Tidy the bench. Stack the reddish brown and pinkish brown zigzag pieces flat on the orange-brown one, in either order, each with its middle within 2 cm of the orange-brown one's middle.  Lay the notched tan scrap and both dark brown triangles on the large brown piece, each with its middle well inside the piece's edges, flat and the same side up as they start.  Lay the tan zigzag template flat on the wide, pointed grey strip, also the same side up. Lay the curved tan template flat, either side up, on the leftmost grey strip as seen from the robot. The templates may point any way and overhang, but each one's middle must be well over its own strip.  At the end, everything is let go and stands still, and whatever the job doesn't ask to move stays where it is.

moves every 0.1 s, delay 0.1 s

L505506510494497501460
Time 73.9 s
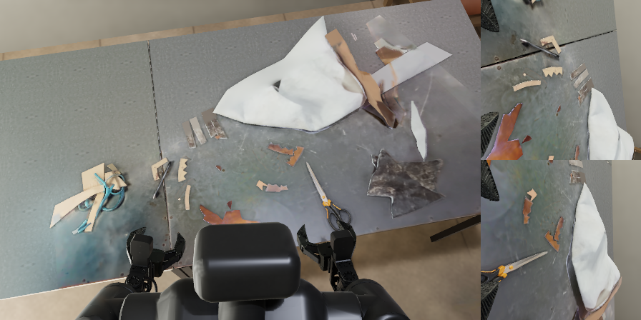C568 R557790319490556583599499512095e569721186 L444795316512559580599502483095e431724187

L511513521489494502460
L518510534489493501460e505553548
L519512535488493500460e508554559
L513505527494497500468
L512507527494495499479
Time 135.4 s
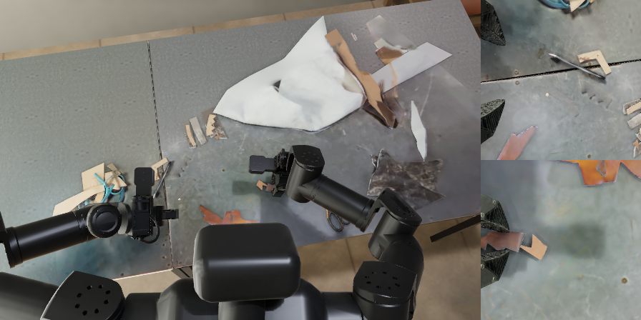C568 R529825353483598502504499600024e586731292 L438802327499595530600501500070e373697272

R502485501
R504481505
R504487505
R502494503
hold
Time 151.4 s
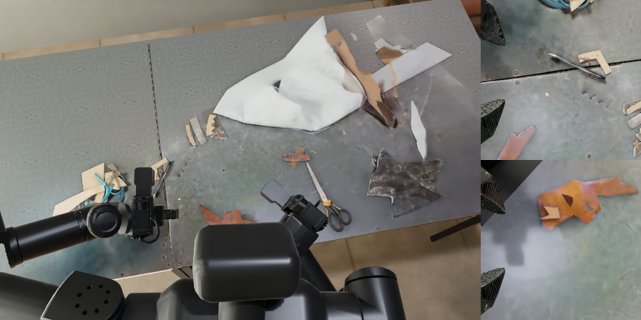C568 R532806318485598514564499577070e563754240 L438802327499595530600501500070e373697272

done
